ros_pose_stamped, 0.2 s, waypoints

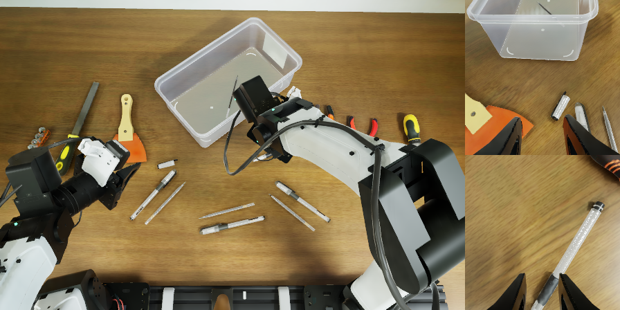R 342 -110 55, 34 -18 -92, -59 -80 -6, 25. L 263 198 114, 68 -52 -52, -64 -76 -7, 31. Camera 39 -1 747, 36 -1 -93, 1 -100 1
right_pose: {position: {x: 0.3422, y: -0.1104, z: 0.0552}, orientation: {x: 0.929, y: -0.311, z: 0.197, w: 0.033}}
right_gripper: {position: 0.0248}
left_pose: {position: {x: 0.2629, y: 0.1982, z: 0.1142}, orientation: {x: 0.814, y: -0.315, z: 0.468, w: 0.138}}
left_gripper: {position: 0.0309}

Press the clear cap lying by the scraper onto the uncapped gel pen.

right_pose: {position: {x: 0.3329, y: -0.1178, z: 0.0596}, orientation: {x: 0.981, y: -0.041, z: 0.188, w: 0.006}}
right_gripper: {position: 0.0259}
left_pose: {position: {x: 0.2737, y: 0.1817, z: 0.1102}, orientation: {x: 0.776, y: -0.432, z: 0.428, w: 0.166}}
left_gripper: {position: 0.0299}
